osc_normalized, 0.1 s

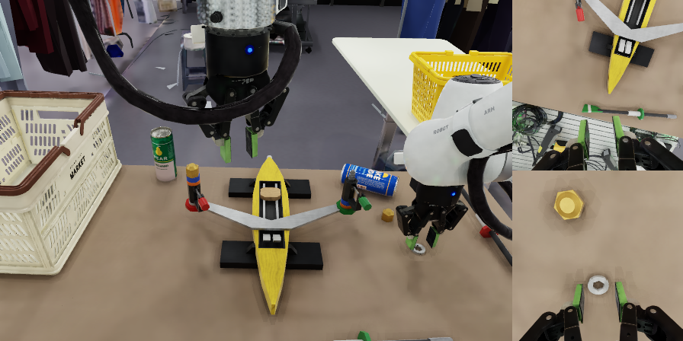R 493 -343 25, -1 0 -100, 17 -99 0, 41. L 371 22 307, 0 0 -100, 40 -92 0, 31. Camera -93 -8 585, 83 1 -56, 2 -100 2

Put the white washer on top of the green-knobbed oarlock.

[0.000, 0.000, -0.018, 0.000, 0.000, 0.000, 0.07, 0.000, 0.000, 0.000, 0.000, 0.000, 0.000, 0.29]
